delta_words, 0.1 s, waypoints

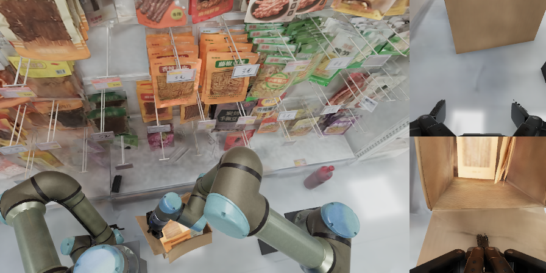R -137 1204 182, -32 93 -19, 50 0 -86, 0. L -310 1483 183, 63 75 21, 23 7 -97, 88. Camera 1539, 8 86 50, 100 -9 0

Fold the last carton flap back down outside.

R left 9 down 12 near 7 tipright 1 close 1 L tipaway 0
